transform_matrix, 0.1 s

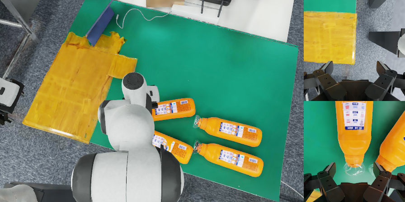R 488 -132 107, 0 0 -100, -93 -36 0, 74. L 326 243 375, -1 -1 -100, -100 2 1, 85. Camera 169 -266 1223, 32 7 -95, 23 -97 0
right matrix: 0.365 -0.931 0.004 0.488 -0.931 -0.365 -0.005 -0.132 0.006 -0.002 -1.000 0.107; gripper: 0.074
left matrix: -0.025 -1.000 -0.009 0.326 -1.000 0.025 -0.006 0.243 0.007 0.009 -1.000 0.375; gripper: 0.085

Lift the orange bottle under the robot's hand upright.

right matrix: 0.359 -0.933 0.002 0.491 -0.933 -0.359 -0.009 -0.131 0.010 0.002 -1.000 0.061
